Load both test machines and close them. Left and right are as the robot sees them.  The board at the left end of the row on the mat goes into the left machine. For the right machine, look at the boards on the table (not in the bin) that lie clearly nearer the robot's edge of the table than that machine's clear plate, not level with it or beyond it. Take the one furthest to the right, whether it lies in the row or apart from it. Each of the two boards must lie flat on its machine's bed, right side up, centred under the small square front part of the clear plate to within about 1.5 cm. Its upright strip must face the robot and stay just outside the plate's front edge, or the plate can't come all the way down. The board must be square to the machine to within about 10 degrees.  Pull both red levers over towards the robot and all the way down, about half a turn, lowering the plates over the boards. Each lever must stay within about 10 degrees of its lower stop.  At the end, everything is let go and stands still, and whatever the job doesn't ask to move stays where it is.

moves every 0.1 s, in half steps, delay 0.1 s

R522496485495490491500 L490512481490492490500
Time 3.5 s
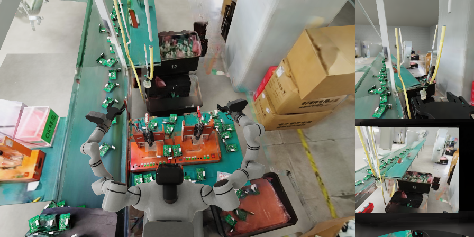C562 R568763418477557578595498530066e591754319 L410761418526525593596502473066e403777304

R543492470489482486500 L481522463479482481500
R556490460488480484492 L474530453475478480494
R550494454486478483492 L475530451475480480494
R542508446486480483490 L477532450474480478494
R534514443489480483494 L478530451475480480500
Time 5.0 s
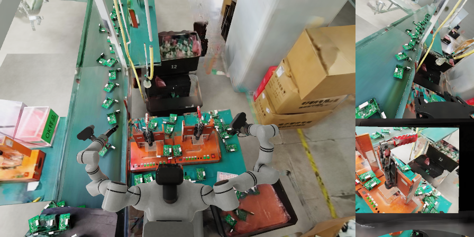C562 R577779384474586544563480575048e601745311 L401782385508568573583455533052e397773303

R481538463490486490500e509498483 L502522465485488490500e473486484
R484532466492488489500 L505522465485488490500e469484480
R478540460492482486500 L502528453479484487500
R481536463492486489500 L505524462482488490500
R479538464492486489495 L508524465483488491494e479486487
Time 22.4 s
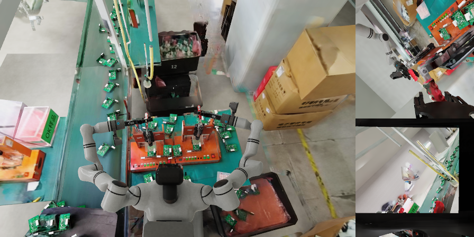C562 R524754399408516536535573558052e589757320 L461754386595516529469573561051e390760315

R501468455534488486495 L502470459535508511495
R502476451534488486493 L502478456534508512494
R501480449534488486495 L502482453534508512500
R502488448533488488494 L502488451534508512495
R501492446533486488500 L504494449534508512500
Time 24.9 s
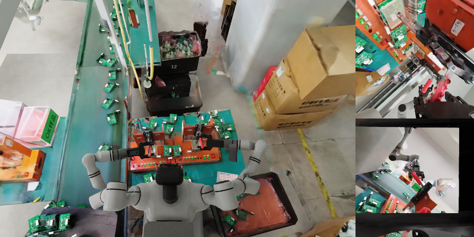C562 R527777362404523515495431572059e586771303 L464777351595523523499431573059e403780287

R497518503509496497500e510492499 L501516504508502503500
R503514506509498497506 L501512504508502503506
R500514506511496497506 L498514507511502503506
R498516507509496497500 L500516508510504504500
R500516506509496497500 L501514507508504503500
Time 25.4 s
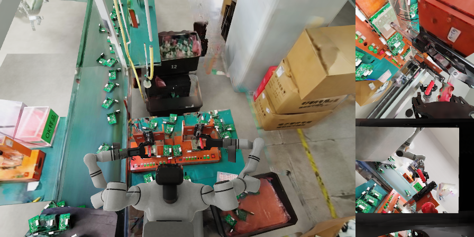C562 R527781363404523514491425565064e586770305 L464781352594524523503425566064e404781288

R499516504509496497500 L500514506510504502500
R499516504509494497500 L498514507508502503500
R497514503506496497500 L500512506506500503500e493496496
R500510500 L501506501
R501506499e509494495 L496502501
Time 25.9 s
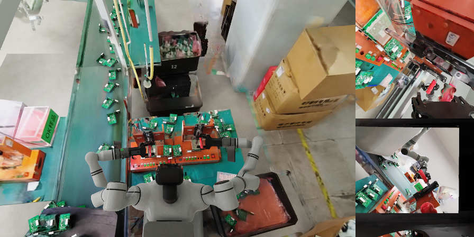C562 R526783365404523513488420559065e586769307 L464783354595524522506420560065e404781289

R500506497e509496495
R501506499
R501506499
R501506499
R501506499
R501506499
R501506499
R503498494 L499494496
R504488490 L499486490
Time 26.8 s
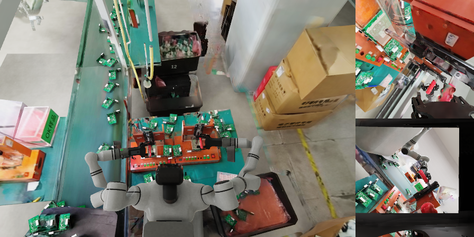C562 R526783364404524513488420559066e587768306 L464783353594524523506421560065e403780288

R533482488 L472482485
R553478491 L451480484
R541484497 L461488491
R552464494 L449470485
R577444490 L424446479
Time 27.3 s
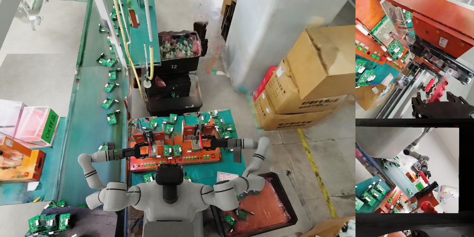C562 R536780362404525512487421560066e592764306 L454779350594524523506421561065e398777287

R555456494e535450505 L446462488
R517480500e518476499 L486488494e480484497
R501494501 L503498497e492494497
R499496501
R499496501 L501496499
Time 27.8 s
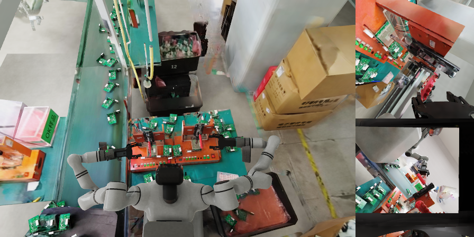C562 R544774361404525513487421560066e596758306 L447774349594525523506421560065e392773286

R499496501 L501496499
R500496500 L503496500
R497494500 L503496500
R497494500 L503496500
R497494500 L504496499
R499496501 L504496499
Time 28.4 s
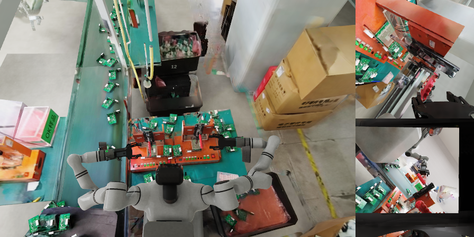C562 R543775361404525512487421560066e596758306 L447774349594525523506421560065e392773286

R499496501 L501498499
R499496501
R497496500
R497494500
R497494500
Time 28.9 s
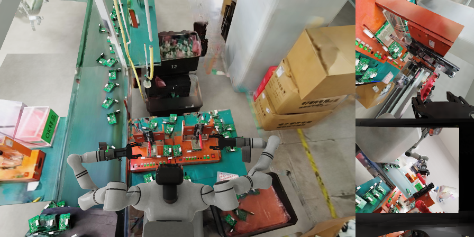C562 R544775361404525512487421560066e596758306 L447774349594525523506420560065e392773286

R499496501
R499496501
R499496501
R497496500
R497494500
R497494500
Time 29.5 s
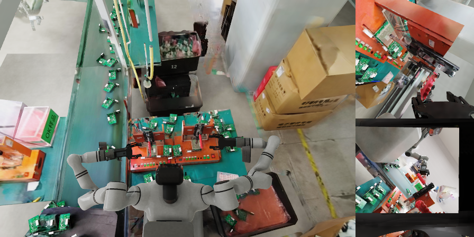C562 R544775361404525513487421560066e596758306 L447774349594524523506420560065e392773286

R499496501
R499496501
R499496501
R497494500
R497494500
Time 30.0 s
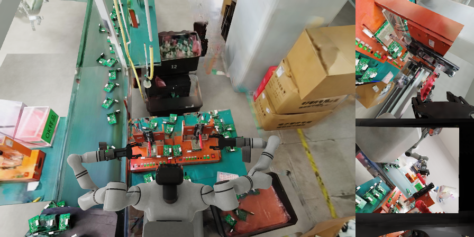C562 R544775361404525513487421560066e596758306 L447774349594524523506420560065e392773286

R497496500
R499496501
R499496501
R499496501
R497496500
R497494500
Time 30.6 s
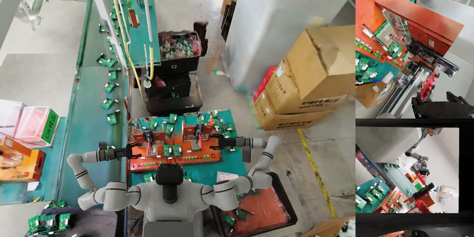C562 R544775361404525513487421560066e596758306 L447774349594524523506420560065e392773286

R497494500
R499496501
R499496501
R499496501
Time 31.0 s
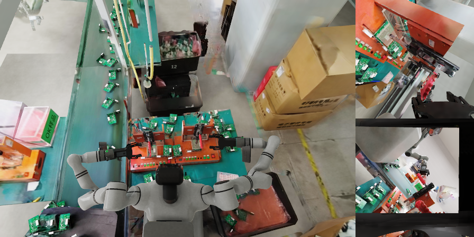C562 R544775361404525513487421560066e596758306 L447774349594524523506420560065e392773286

done
